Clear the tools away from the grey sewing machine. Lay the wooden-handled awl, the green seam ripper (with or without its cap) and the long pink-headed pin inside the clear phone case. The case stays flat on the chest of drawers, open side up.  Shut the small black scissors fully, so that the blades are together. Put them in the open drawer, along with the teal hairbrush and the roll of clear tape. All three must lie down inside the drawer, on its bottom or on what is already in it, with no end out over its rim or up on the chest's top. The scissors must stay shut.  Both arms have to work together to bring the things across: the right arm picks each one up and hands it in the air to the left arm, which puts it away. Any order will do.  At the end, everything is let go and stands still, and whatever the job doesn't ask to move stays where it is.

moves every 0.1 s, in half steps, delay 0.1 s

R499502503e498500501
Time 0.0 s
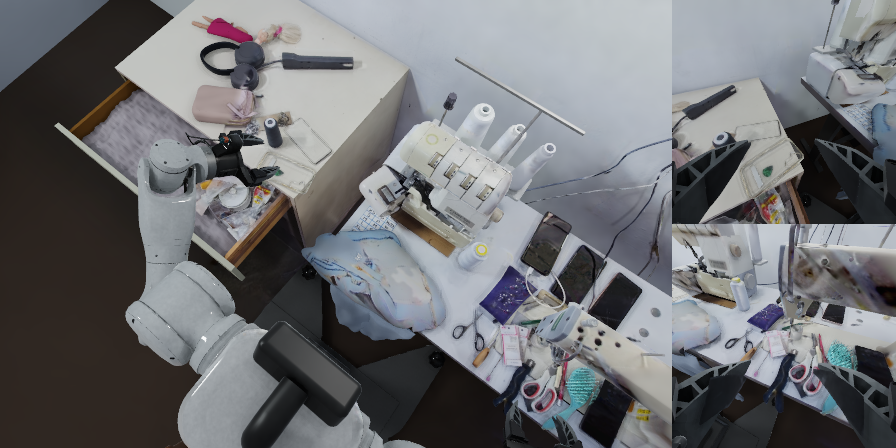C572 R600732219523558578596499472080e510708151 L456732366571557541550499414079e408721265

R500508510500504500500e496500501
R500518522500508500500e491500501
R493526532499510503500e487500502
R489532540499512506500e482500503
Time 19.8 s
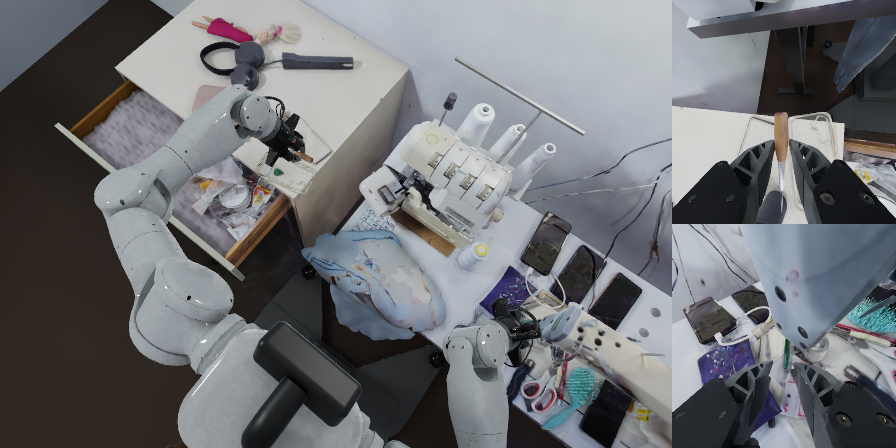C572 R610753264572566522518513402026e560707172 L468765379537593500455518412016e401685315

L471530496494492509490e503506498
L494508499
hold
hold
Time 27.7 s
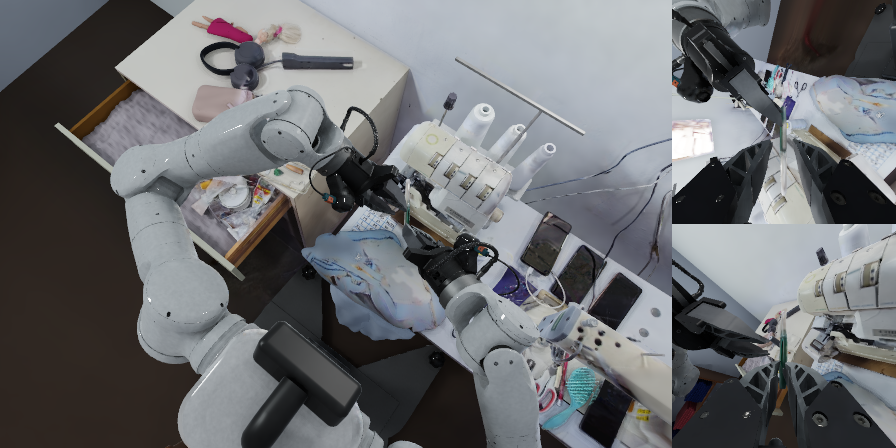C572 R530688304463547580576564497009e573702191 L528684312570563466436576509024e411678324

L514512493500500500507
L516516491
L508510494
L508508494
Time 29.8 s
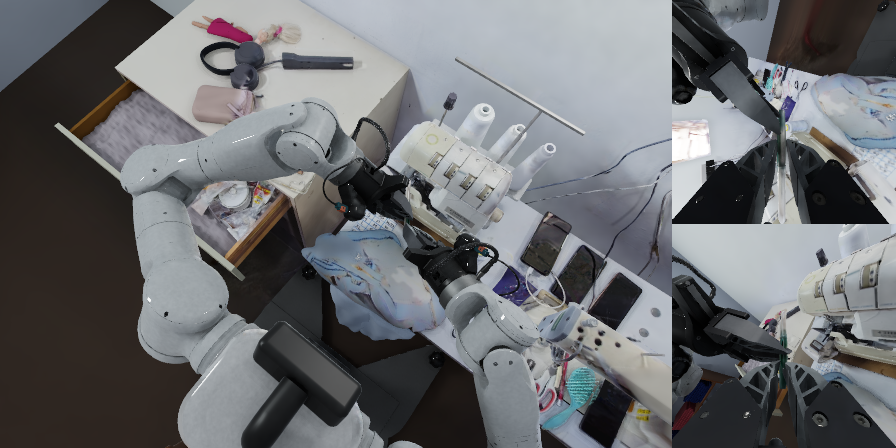C572 R530688304464547581577564497009e573701191 L533689309570563466436576510009e414679325

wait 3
R500500500498500501514
R500500500498500501513
R500500500500500500510
hold
hold
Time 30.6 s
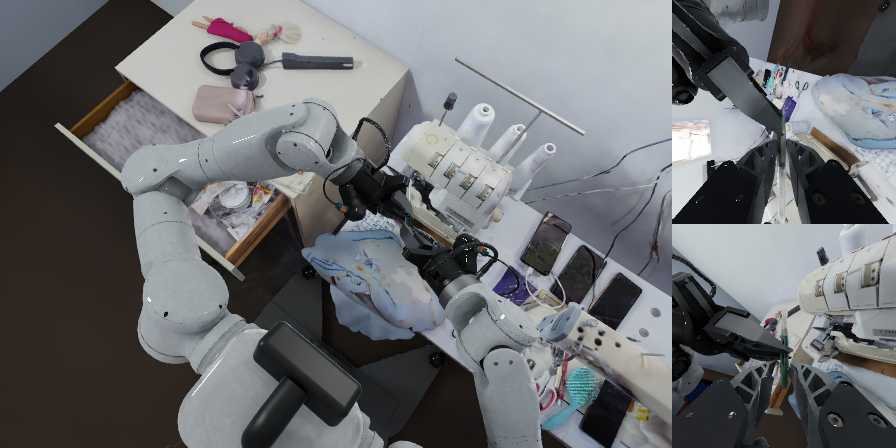C572 R530688304463547580577564497020e574701191 L533688309570563466436577510009e414679325

hold
R508494497
R511488495
R524474488
R532464483e526458477
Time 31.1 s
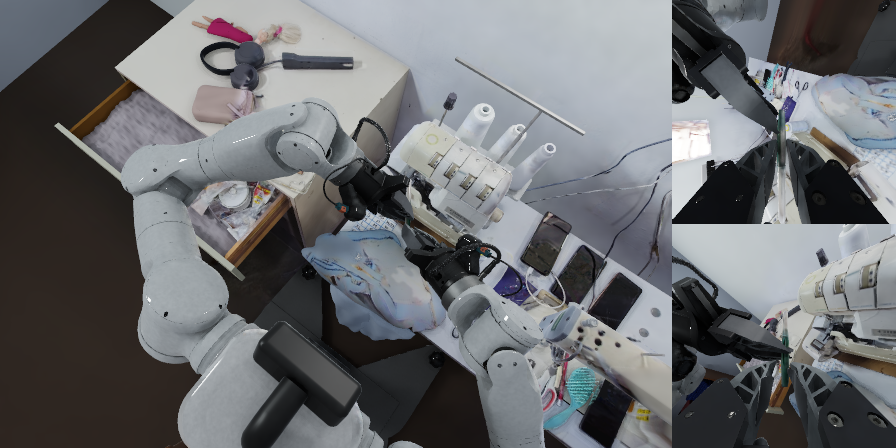C572 R531686303463547580576565497020e574700190 L533689309570563466436576510009e414679325

R535468495513506501500e507480464
R531478506522510504500
R511498502513504505500
hold
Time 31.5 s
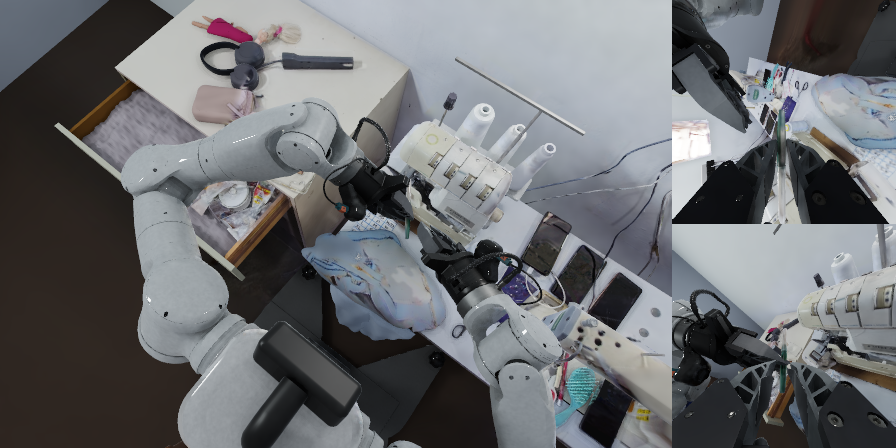C572 R537681302465538585575566501020e575698184 L533689309570563466436576510009e414679325

hold
hold
R504502499500502500500e499502498
R517514500499506498500e493506490
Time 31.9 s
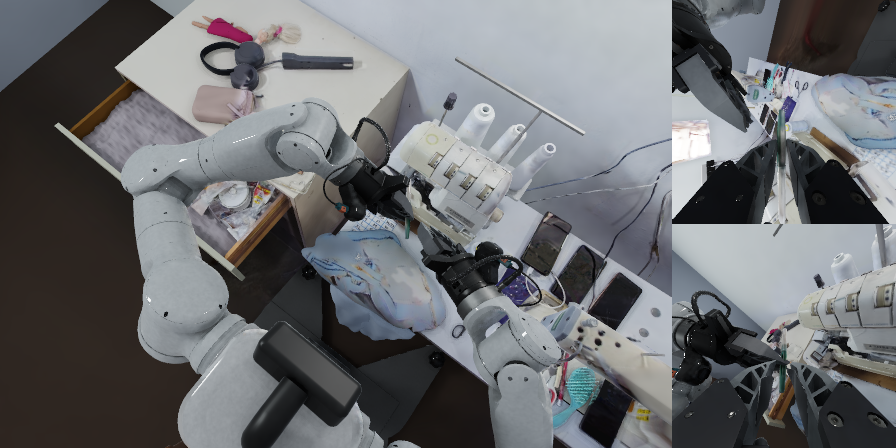C572 R537681302465538586575566501020e573699183 L533689309570563466436576510009e414679325

R537530501498512497500e484512480
R555548498498516497500e474518469
R568568492494520495500e464522459
R582590482488526494500e457522449
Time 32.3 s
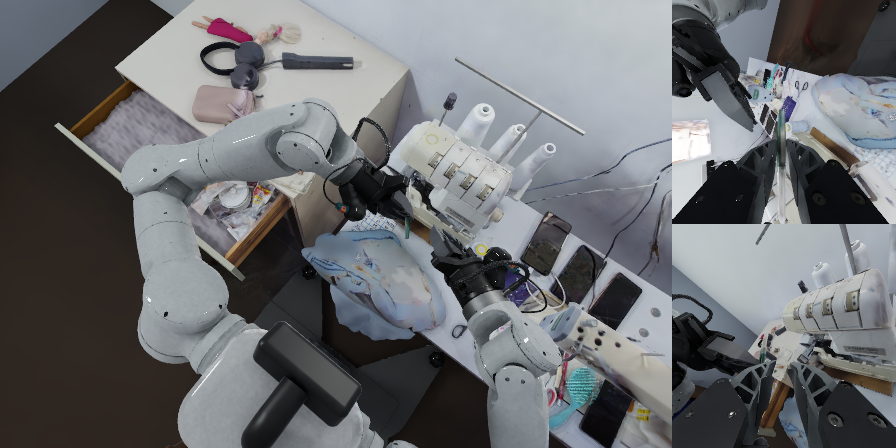C572 R548689302477541588578563491020e568702177 L533689309570563466436576510009e414679325

R589604467486528490500e451518439
R595620451482528488500e443512432
R596634431475528485500e440506427
R594640411471528483500e439496426
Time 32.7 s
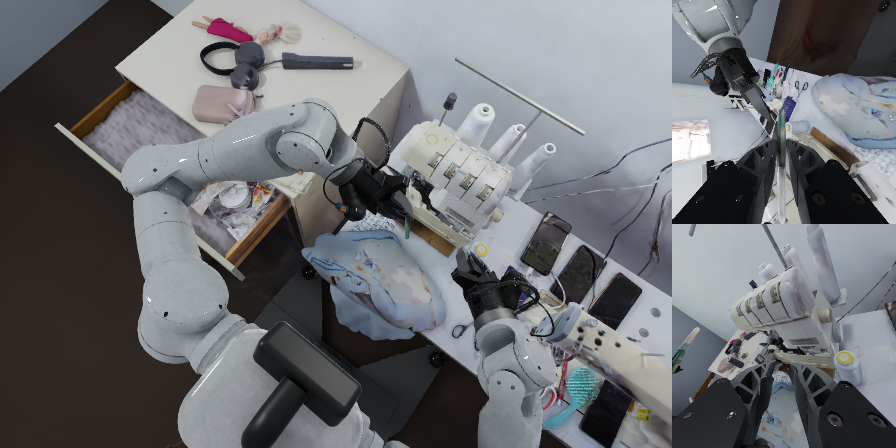C572 R568711294500552585580551469020e559704166 L533689309570563466436576510009e414679325

R586640392467524481500e438488424
R575638377463522482500e440478427
R566628367460518481500e443472432
R556614359460514481500e447466437
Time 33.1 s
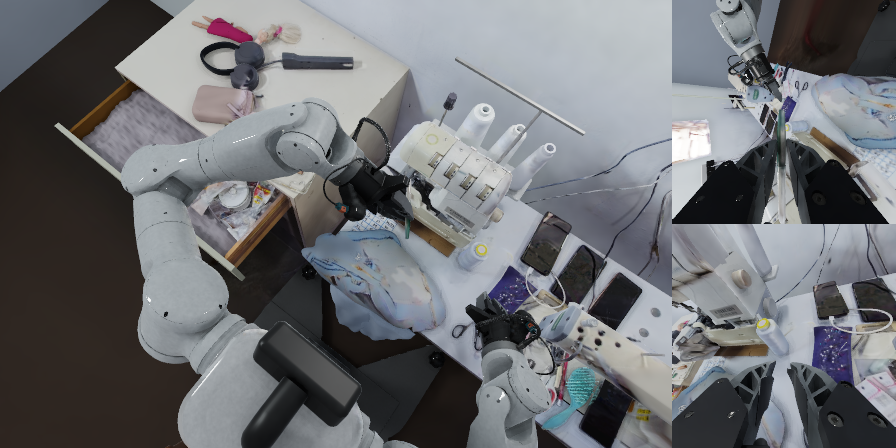C572 R584737271522569569580528447020e548701152 L533689309570563466436576510009e414679325

R545598362463510485500e451462444
R533582372466508487500e460462452
R526562390470506489500e468466464
R517544415477504492500e477474474
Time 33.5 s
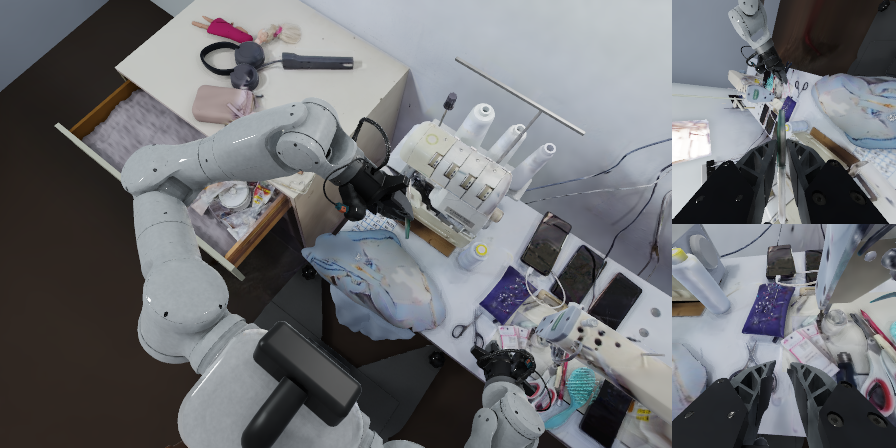C572 R592751249533579553579508439020e541695144 L533689309570563466436576510009e414679325

R508526448485502496500e487484485
R501512477494500499500e494494495
R501504494
hold
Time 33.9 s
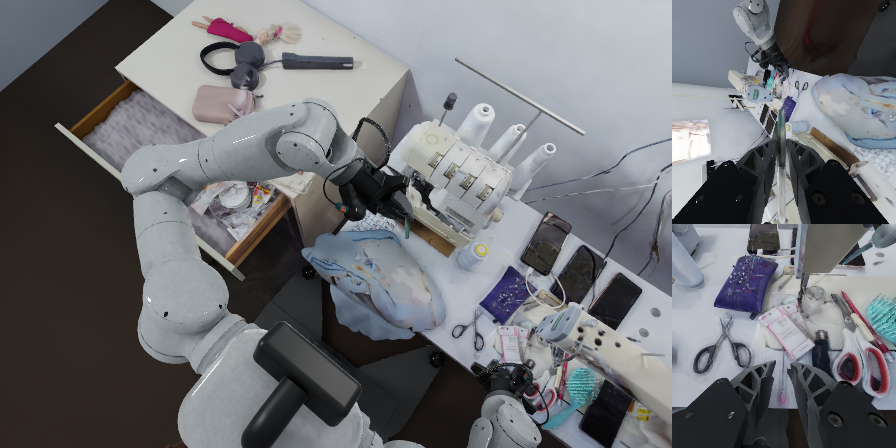C572 R594756240536582545579500438020e538692141 L533689309570563466436576510009e414679325

hold
hold
L495494506500496500493
L489490512499494503492
L479478522501490504492
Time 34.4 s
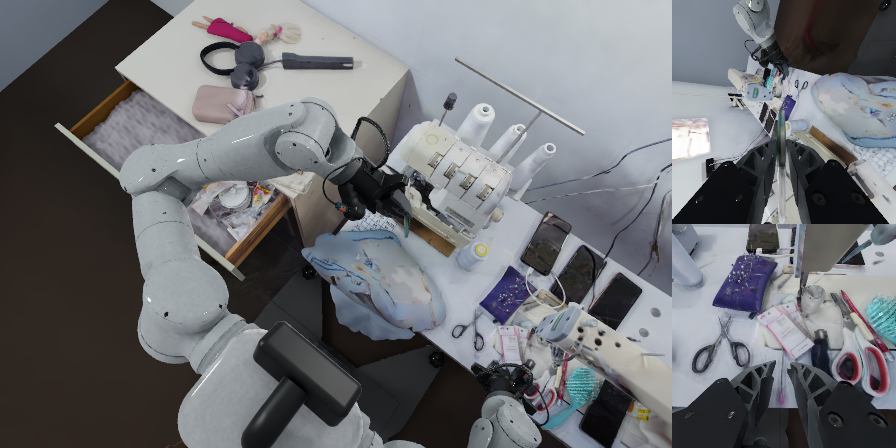C572 R594756240536582545579500438020e538692141 L532688310570563467435576508009e413678325

L470470531501484504492
L459460538498478497492
L450456540495478489492
L442456540493478483492
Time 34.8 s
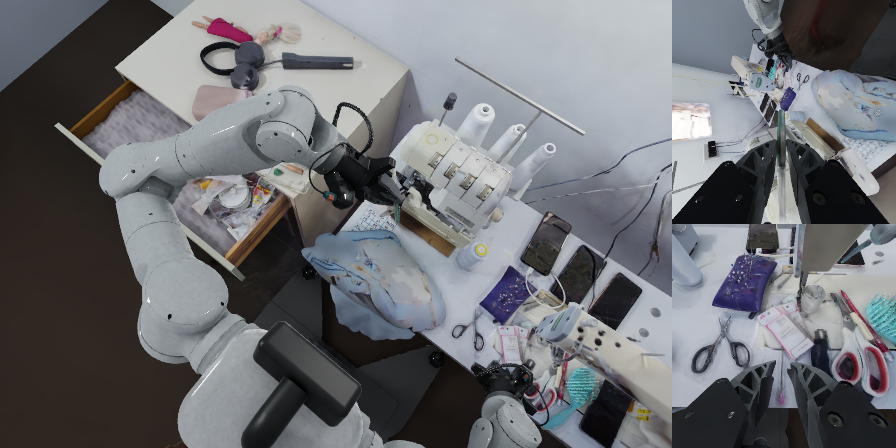C572 R594756240536582545579500438020e538692141 L524680318575561476436577497009e403671321

L440458537492478481492
L463480521496488491492
L487500506
L499504496
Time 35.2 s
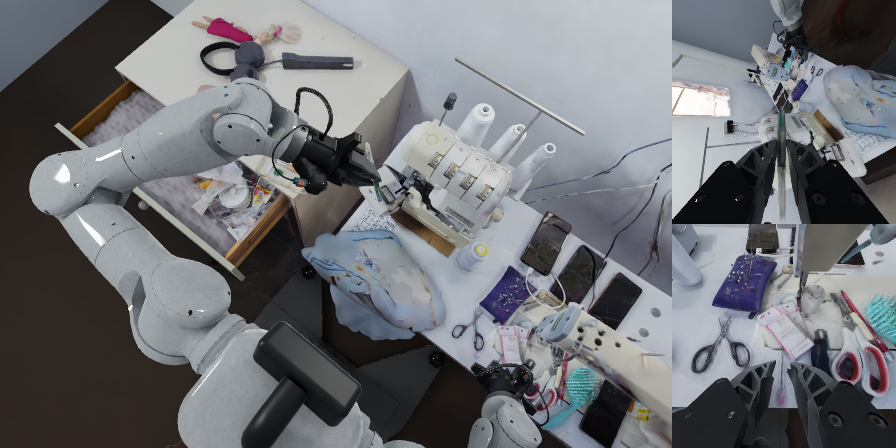C572 R594756240536582545579500438020e538692141 L517675323582554482443582489009e389661313

hold
L501508512497496502493e501502502
L499528547489486505492e505510504
L490562594482472510493e508518504
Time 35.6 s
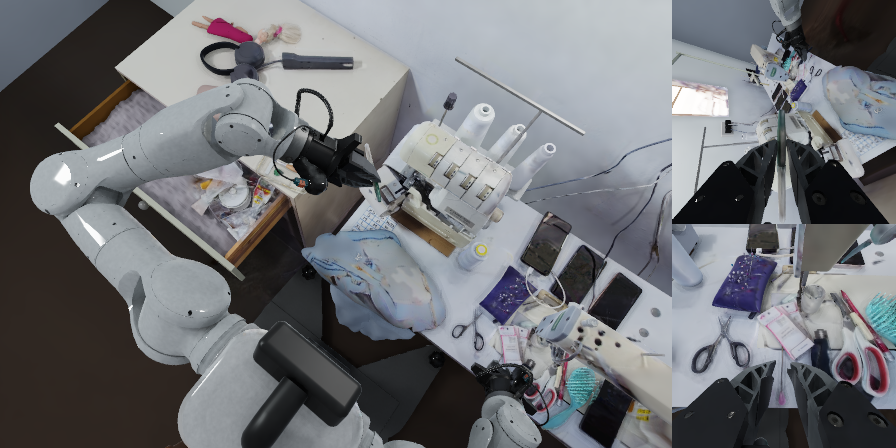C572 R594756240536582545579500438020e538692141 L516677324582555482443581486009e390662313

L474606635475460520492e510526508
L452648652468452527492e516532509
L427688655465446534492e515538507
L397722640462442541492e515540504
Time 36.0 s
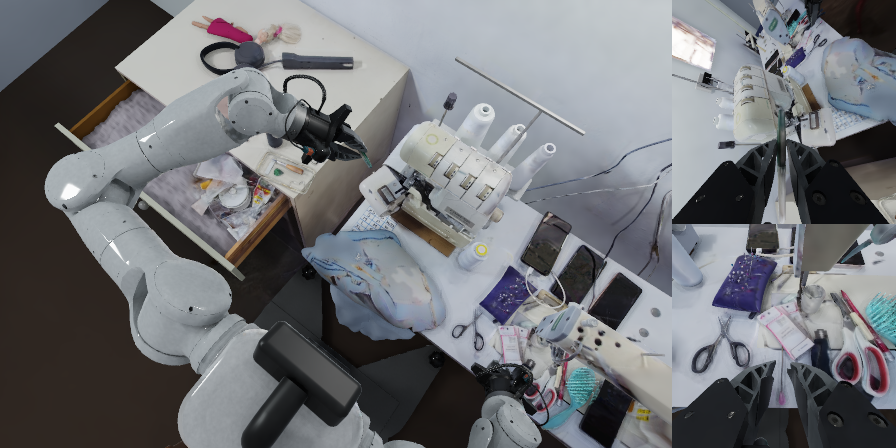C572 R594756240536582545579500438020e538692141 L508704356574567497440564451009e392668314

L371738609463444545492e516542501
L351736577465448548492e514542500
L343718543467454547492e513540498
L353684517472462541492e510534498
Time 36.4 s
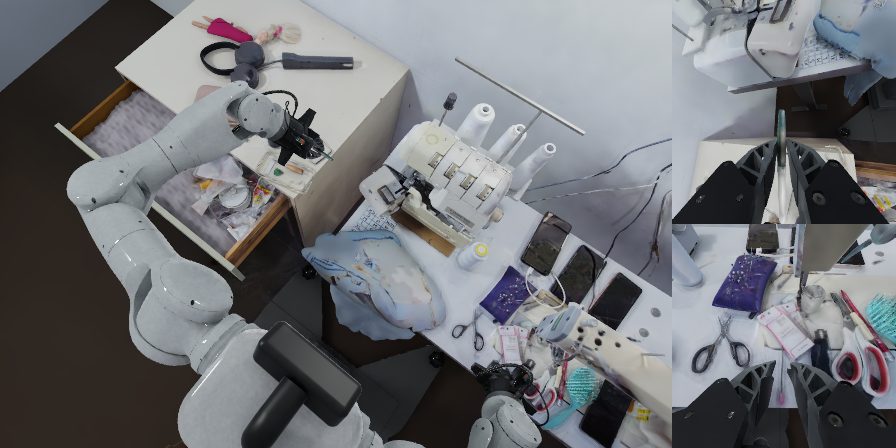C572 R594756240536582545579500438020e538692141 L480750373548588502450530419009e395675315

L379638501480472534492e507524495
L423582495488484521492e505516497
L468532496496494508492e501506497
L492508498
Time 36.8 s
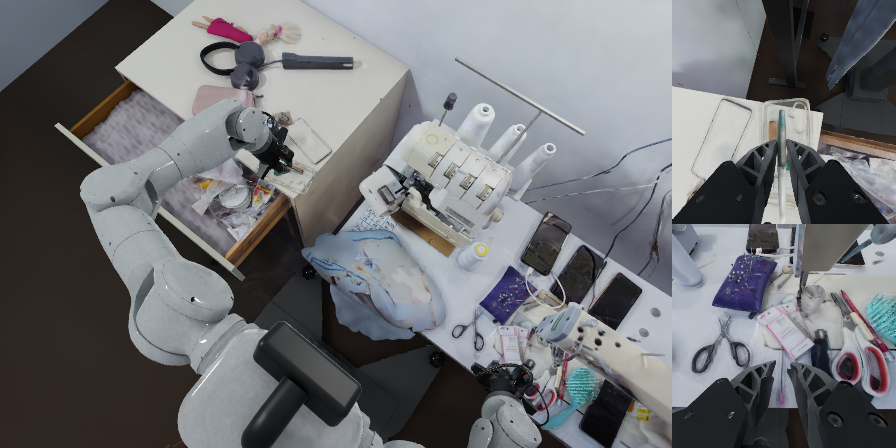C572 R594756240536582545579500438020e538692141 L463768373534594499457514411009e396679314

hold
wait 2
R500502500500500500495 L500504500
R500504500500500500495 L500506500
R500506500e524480496 L500508500
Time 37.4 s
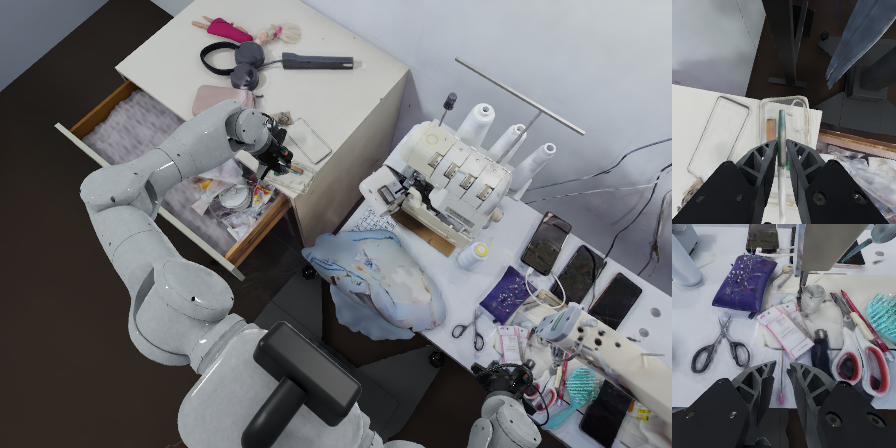C572 R594756240536582545579500438017e538692141 L463769373534594499457514411009e396680314

R501506502e531474496 L500510500
R501510497 L499510498
R499510498 L499510498
R500508500 L499510498
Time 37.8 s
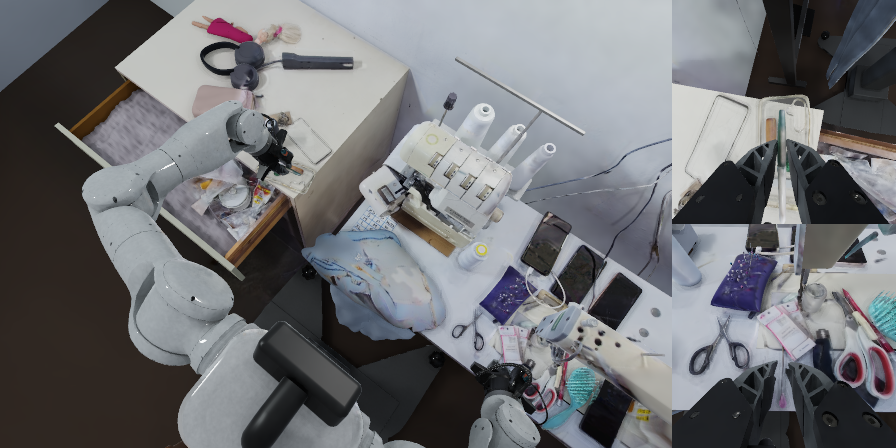C572 R594758240535582546578501438016e542688140 L463771373534594499458514411009e397680314

R501506502e524480500 L501512497
R501504502e527478501 L499512498
R499508498 L499510498
R499510498 L499510498
